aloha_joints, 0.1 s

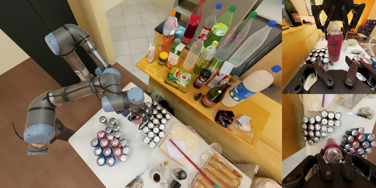R joints -36 -123 -44 -103 90 49, 527 191 343, 0 0 -100, 8 -100 0, 66. L joints -90 -75 -148 20 95 -3, 459 197 294, 92 7 -39, 8 -100 0, 87. Camera 710 6 1180, -28 34 -90, 75 66 1
[-1.573, -1.309, -2.582, 0.345, 1.649, -0.046, 1.00, -0.626, -2.151, -0.760, -1.797, 1.577, 0.849, 0.76]

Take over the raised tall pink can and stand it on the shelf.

[-1.616, -1.369, -2.582, 0.424, 1.683, -0.059, 0.99, -0.626, -2.153, -0.759, -1.798, 1.577, 0.851, 0.29]
